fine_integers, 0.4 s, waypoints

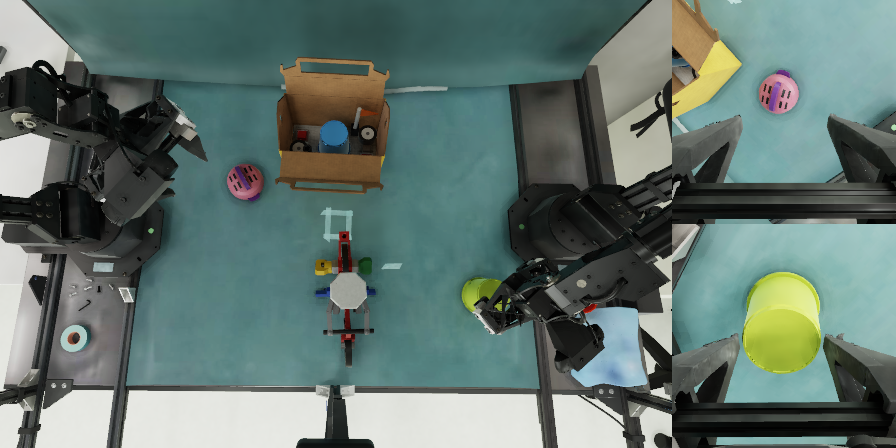R -136 -306 87, 0 -1 -100, -61 79 -1, 65. L 37 228 274, -1 -30 -95, -68 70 -22, 66. Camera -152 -1 784, 21 0 -98, 0 -100 0
-13642,-30587,8746,10122,-29732,207,6519,3703,22841,27430,10877,-27911,4257,6632

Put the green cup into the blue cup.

-13637,-30591,7037,10023,-29765,207,6659,3707,22832,27437,10893,-27905,4252,6659
